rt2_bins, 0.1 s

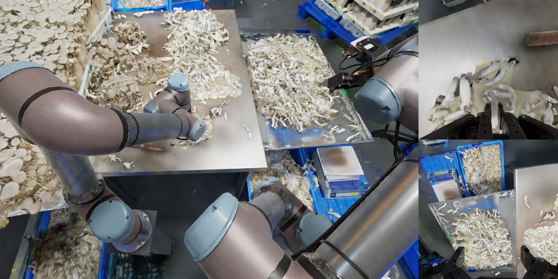R 374 -375 428, 47 -2 -88, 3 100 0, 88. L 458 148 35, 0 0 -100, 26 97 0, 13. Camera -109 2 931, 50 3 -87, 6 -100 0

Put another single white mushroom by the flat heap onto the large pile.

0 128 128 128 128 128 128 0 131 128 135 128 128 128 218
